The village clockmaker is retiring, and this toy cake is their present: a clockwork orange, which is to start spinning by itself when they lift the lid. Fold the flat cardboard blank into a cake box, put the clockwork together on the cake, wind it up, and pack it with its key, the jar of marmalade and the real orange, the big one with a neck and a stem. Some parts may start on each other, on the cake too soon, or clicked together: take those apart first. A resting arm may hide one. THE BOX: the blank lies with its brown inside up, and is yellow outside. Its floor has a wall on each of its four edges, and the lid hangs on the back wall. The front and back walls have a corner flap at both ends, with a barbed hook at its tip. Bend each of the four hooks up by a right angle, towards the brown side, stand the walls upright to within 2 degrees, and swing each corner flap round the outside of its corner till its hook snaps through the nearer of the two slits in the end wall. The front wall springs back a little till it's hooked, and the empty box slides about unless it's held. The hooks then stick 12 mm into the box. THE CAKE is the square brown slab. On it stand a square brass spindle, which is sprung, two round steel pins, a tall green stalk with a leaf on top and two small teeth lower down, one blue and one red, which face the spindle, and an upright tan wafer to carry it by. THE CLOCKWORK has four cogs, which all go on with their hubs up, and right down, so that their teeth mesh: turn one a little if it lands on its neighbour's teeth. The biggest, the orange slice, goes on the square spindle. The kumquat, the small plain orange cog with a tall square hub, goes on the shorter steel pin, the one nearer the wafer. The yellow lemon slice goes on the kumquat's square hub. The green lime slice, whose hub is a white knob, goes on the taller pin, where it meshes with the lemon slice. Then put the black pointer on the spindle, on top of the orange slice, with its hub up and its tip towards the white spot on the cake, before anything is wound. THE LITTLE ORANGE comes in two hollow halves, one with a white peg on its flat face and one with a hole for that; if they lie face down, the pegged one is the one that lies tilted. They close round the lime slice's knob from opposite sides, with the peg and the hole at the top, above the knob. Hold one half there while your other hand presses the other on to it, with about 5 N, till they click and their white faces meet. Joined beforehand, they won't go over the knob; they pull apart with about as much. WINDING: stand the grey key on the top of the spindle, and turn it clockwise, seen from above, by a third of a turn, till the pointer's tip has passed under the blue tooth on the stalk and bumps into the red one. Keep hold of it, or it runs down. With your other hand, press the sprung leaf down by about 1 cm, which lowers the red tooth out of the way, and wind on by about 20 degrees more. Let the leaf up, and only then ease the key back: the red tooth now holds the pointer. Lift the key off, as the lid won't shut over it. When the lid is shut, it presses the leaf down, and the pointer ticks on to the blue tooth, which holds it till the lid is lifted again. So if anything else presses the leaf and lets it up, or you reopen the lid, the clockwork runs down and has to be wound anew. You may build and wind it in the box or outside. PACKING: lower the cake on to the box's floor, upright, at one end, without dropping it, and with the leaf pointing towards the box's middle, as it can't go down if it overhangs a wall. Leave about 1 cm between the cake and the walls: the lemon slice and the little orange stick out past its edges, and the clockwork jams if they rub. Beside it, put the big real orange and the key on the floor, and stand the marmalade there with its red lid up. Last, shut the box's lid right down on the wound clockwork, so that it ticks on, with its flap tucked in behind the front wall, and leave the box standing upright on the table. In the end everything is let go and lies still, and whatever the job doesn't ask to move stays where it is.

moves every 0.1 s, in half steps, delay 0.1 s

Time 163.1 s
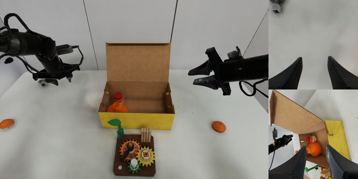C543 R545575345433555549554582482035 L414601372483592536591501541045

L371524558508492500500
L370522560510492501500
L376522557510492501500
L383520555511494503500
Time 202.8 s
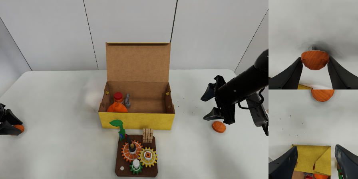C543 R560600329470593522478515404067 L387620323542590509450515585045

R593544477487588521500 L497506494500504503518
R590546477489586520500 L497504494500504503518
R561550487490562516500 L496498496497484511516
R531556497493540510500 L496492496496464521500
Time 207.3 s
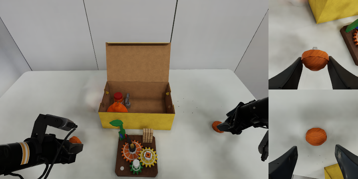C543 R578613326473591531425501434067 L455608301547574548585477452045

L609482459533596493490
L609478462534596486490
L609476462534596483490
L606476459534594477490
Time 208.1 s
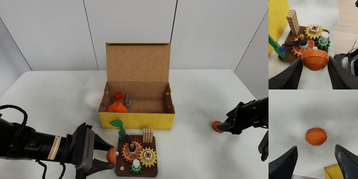C543 R578613326473591531425501434067 L485606291584555505507498400045

L558506479506524489490
L538504484503512492490
L523496491501506493490
L511490494500502492490
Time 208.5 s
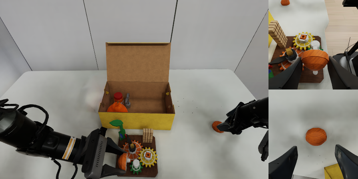C543 R578613326473591531425501434067 L491608289585553498497500400045

L508488494499502493490
L508488494499502493490
L508488494499502493490
L507488493499502493490
L507488493499502493490
L507488493499502493490
L507488493499502493490
L507488493499502493490
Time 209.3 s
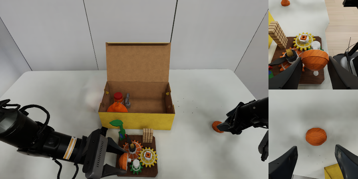C543 R578613326473591531425501434067 L491608289585552498498500400045

L506490494
L504494496
L501498496
hold
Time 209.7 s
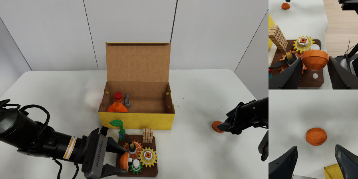C543 R578613326473591531425501434067 L492606289586550497497500400045

hold
R494528506
R490556513
R492558514
R499544516503500494500
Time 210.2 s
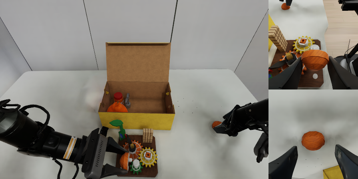C543 R576620326471591530425498434067 L492606289587550497497500400045

R503520511503500494500
R503508508
R504504504501500496460
R506502506501500496460
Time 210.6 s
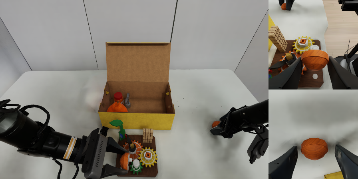C543 R576622327472591530425499434061 L492606289587550497497500400045

R506502506501500496460
R506502503501500496460
R506502503501500496460
R506502503501500496460
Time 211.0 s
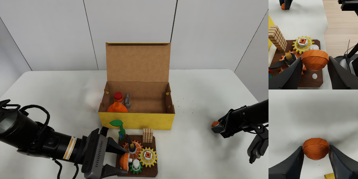C543 R576622327472591530425499434044 L492606289587550497497500400045

R506496503501476496490
R506488503503452494490
R503488503501432496490
R503490500501424496490
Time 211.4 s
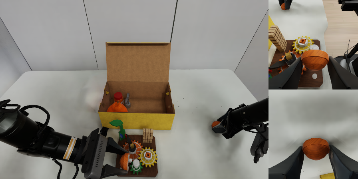C543 R576621328468591525438500421044 L492606289587550497497500400045

R504494499500424497490
R503496497501424499490
R504496499501424499490
R506496497501424499490
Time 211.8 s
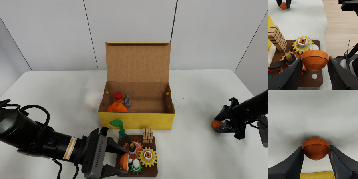C543 R575621327461591511475501403044 L492606289587550497497500400045

R506494497500422497490
R506494497500422497490
R503502497500446497490
R501510499500470500490
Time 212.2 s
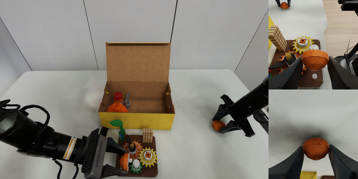C543 R576621326460592495514501401044 L492606289587550497497500400045

R503510500500488500490
R503504503
R504502504501496499518
R504502504501498499518
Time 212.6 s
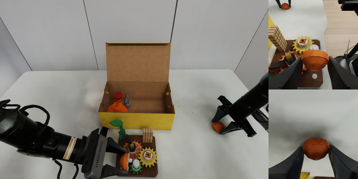C543 R576622326460591493518501402045 L492606289587550497497500400045

R504502504501498499516
R503500506
R504500504
R504500504
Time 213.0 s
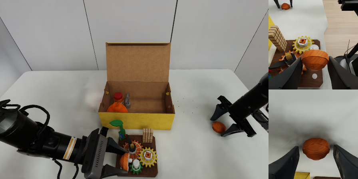C543 R575622326460591493518501402061 L492606289587550497497500400045

R504500504
R504494504501518501500
R503488506501536507500
R500488506501554510500
R503488508503564511500
R506490511503566511500
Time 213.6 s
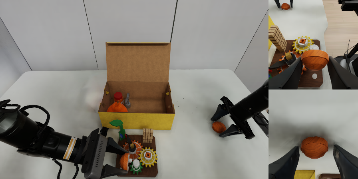C543 R574621325454589501497500400061 L492606289587550497497500400045

R507492513504566510500
R509500511504548507500
R509506511504528501500
R510504510504512499500
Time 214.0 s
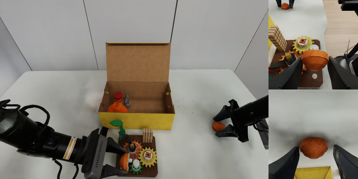C543 R574622326452586514470499405061 L492606289587550497497500400045

R510502507503506497500
R508502503501504499460
R508502503501504499460
R508502503501502499460
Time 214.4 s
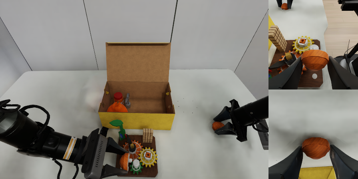C543 R575622327452586516469500405045 L492606289587550497497500400045

R507502501501502499460
R507502501501502499460
R507502501501502499460
R503478500503498494490
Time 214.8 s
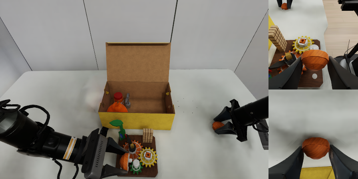C543 R575622327452586516469500405045 L492606289587550497497500400045

R499456496504494490490
R486450489513474476490
R473452482520454463490
R463464475525438455490
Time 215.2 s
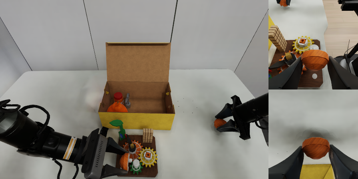C543 R573616326459590516480508402045 L492606289587550497497500400045

R465472476531432449490
R465474479535426448490
R465472482538424450490
R466470486542424452490
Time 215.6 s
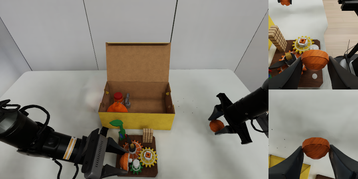C543 R566612320476596517523523406045 L492606289587550497497500400045

R466470486544424456490
R463470486547422459490
R460468486548420460490
R456466487548420463490
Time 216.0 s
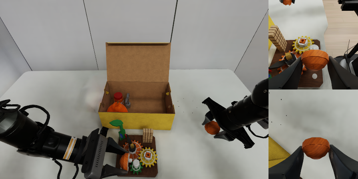C543 R559609315487594531566531431045 L492606289587550497497500400045

R455466489551420466490
R450466487552420470490
R446466486552418473490
R442466485552416476490
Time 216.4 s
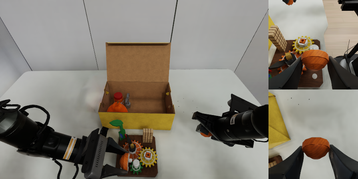C543 R552606311486587547592529475045 L492606289587550497497500400045

R438466483554416477490
R432468480554416480490
R428468476554414483490
R421470472552412487490
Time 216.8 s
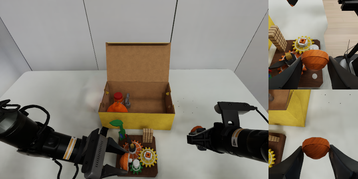C543 R544603306471577558595517525045 L492606289587550497497500400045

R415472466549410490490
R407476461545408494490
R401480455542406497490
R397488448534404503490
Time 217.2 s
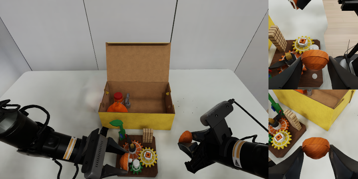C543 R531601301447566554572500570045 L492606289587550497497500400045

R397492442528404508490
R399496442518406516490
R401494449514406523490
R415500463506424525490
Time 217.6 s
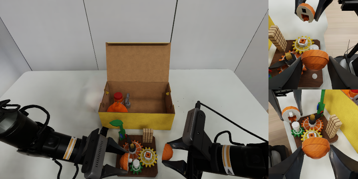C543 R518603292426560530534495594045 L492606289587550497497500400045

R431508473499440524490
R448518487496466516490
R458524497496484510490
R472514500497494506490
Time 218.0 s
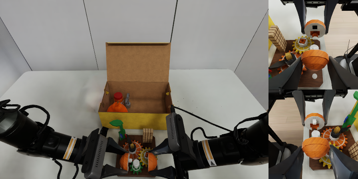C543 R507607287415553503504500600045 L492606289587550497497500400045

R482502504
R487492507503500506490
R489488506503500506490
R489488506503500506490
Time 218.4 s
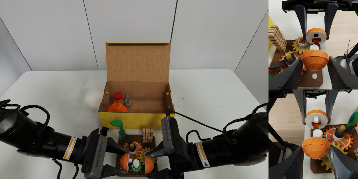C543 R506609287415553503504501600045 L492606288587550497497500400045

R490488504503498506490
R490488504503498506490
R490488504503498506490
R492488506503500506490
R492488506503498506490
R490488504503498506490
R490488504503498506490
R492488506501500507490
R492488506503498506490
R490488504503498506490
R492488506503498506490
R492488506503500506490
R492488506503500506490
R492488506503500506490
R492490506503498506490
R490490504503498506490
R493490504
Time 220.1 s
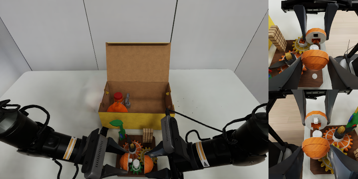C543 R506609288415552503504500600045 L492606288587550497497500400045

R493492504
R493492504
R493492504
R490492504 L504502501
R486492506 L510504501
R482492507 L514504503
R480494509 L514504506500500503490
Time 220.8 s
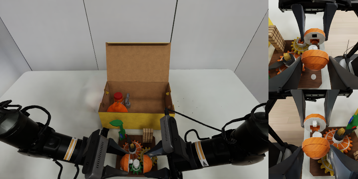C543 R504608288415552503503499600045 L493607287586550496496498400045

R482494507501500504490 L514502508
R483496506 L514502511
R483494506 L513502510
R483494506 L511502511
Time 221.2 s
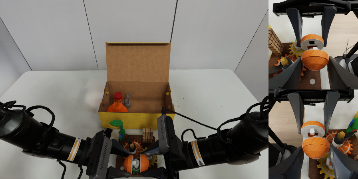C543 R503608288414551503503499600045 L495607287586550495495499400045

R486494506 L509504511
R487496504 L510502510
R489500503 L509504511
R490502501 L507506510
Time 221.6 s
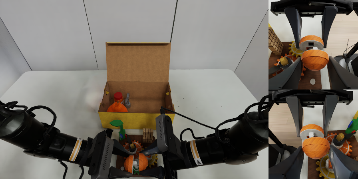C543 R502609289414551503504499600045 L495608287586551496496499400045

R490504501 L507506510
R492502503 L506506508
R490498504503498506490 L506504508503498497490
R490498504 L507504507
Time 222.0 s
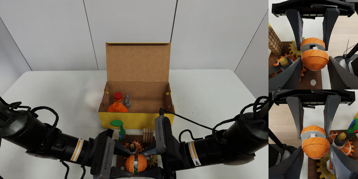C543 R501610288414551503503499600045 L496608288586551496496499400045

R493496504 L506502506
R492496506 L506502503
R493496507 L506500503500500500490
R492494509 L506500500
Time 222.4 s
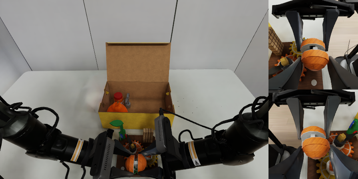C543 R501610289414551503503499600045 L496608288586550497496500400045

R492494506501500504490 L507500501
R492494506 L507500504
R492494503 L507500507500500497490
R490494499 L507500510
R490492496 L509498511
R492492494 L509498514
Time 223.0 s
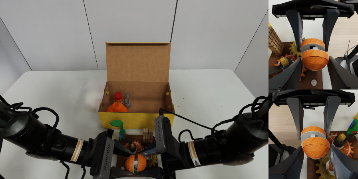C543 R501610289414551504503498600045 L496608288587550497497499400045

R490492496 L509498511
R490492499 L510496510
R489490500500496506490 L510496507
R489490503500496506490 L511496506
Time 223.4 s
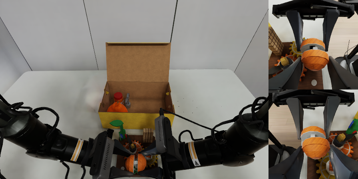C543 R501610289414550504504498600045 L496608288587550496496499400045

R486488503501498507490 L514494506
R482486504501498507490 L517492506501500496490
R479484504501498507490 L520490506
R476482504501496510490 L523488506
R476480504501496507490 L523486506
R476480504501496504490 L524486504501502499490
R476480504501496504490 L524486504
R476480504501496507490 L523486506
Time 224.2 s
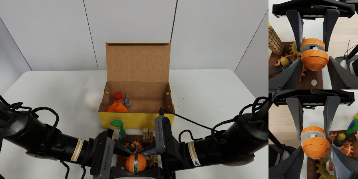C543 R501610289414551504504499600045 L496608288586551497497499400045

R476480504503496508490 L523486506
R476480504503496508490 L524486504
R476480504503496508490 L523486506
R475480503503496508490 L523486506
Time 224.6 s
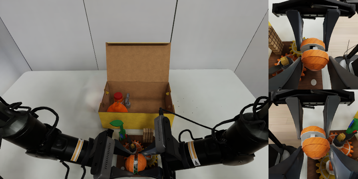C543 R501610289414552504504499600045 L496608288586551497497499400045

R475480503503496508490 L523486506504502496490
R475480503503496508490 L523486506504502496490
R483484503501496507490 L517490503
R490490501500498506490 L511492503504502499490
R497494500 L507496501
R504498501500498503490 L500498500503500500490
R503498500 L501498501
hold
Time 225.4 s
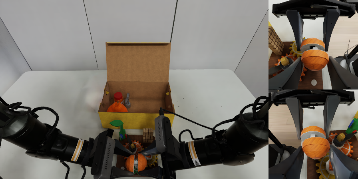C543 R501610289414551504504499600045 L496608288586551497497499400045

R500496497 L501498504
R500496497 L500498506
R500498497 L501500504
R500500497 L501502504
L501502504
L501500504
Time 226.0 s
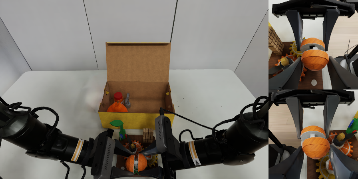C543 R501610289414551504503499600045 L496608288586551497497500400045

L501500504
L501500504
L501500504
L501500504
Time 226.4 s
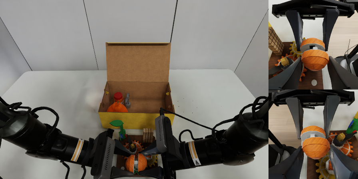C543 R501610289414550504503499600045 L496608288586551497497500400045

L501500504
L501500504
L501500504
L501500504
L501500504
hold
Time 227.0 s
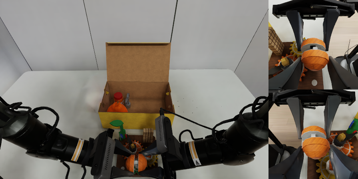C543 R501610289414550503503499600045 L496608288586551497497500400045

hold
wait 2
R497498500 L501500499
R494496500 L504498499
R493496501500500503490 L506498500
